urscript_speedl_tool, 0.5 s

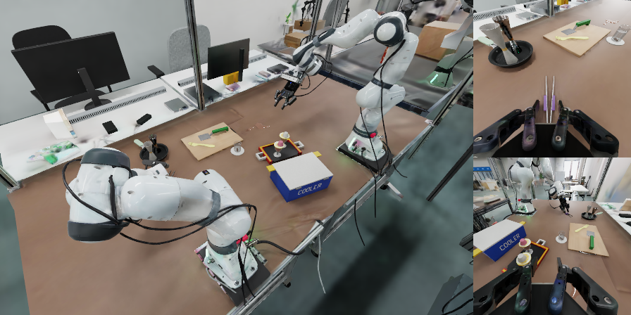R 260 747 1214, -54 57 -62, -76 0 65, 45. L -371 937 777, 9 78 63, 99 1 -15, 44. Camera 964, 0 70 72, 100 0 0

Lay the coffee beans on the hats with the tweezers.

speedl(in_tool([0.000, 0.000, 0.000, 0.00, 0.00, 0.00]), a=5) # right
rq_move(119) # right
speedl(in_tool([0.001, 0.000, -0.002, 0.00, 0.16, -0.01]), a=5) # left
rq_move(122) # left
